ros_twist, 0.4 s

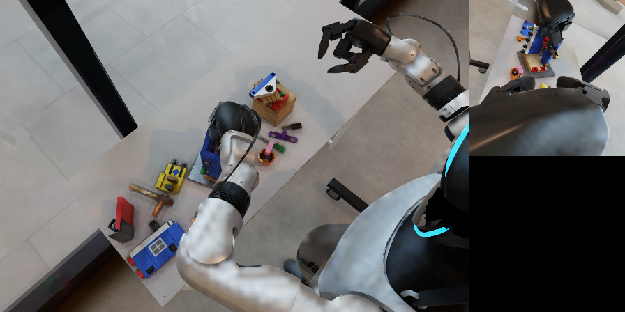R 294 -261 221, 24 89 -40, 90 -5 43, 28, tips -20 69 129, -21 103 123, -51 43 53. L 348 -25 138, 26 8 -96, 35 -94 2, 25, tips 20 65 126, 15 92 124, 47 33 51. Camera 134 191 719, 28 -30 -91, -73 -68 0

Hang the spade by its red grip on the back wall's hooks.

right_twist: {linear: {x: 0.000, y: 0.000, z: 0.000}, angular: {x: 0.00, y: 0.00, z: 0.00}}
right_gripper: {position: 0.034}
right_thumb: {thumb_x: 0.000, thumb_y: 0.000, thumb_z: 0.000}
right_index: {index_x: 0.000, index_y: 0.000, index_z: 0.000}
right_middle: {middle_x: 0.000, middle_y: 0.000, middle_z: 0.000}
left_twist: {linear: {x: 0.003, y: 0.003, z: -0.022}, angular: {x: 0.00, y: 0.00, z: 0.00}}
left_gripper: {position: 0.003}
left_thumb: {thumb_x: 0.000, thumb_y: 0.000, thumb_z: 0.000}
left_index: {index_x: 0.000, index_y: 0.000, index_z: 0.000}
left_middle: {middle_x: 0.000, middle_y: 0.000, middle_z: 0.000}
